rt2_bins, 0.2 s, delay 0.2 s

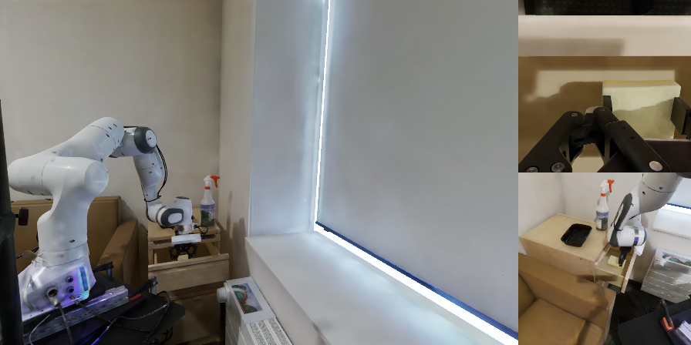R 564 94 -110, -1 0 -100, -75 66 0, 58. Camera -369 -813 534, 88 46 -13, 46 -88 3

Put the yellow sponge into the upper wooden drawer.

0 128 128 118 128 128 128 205
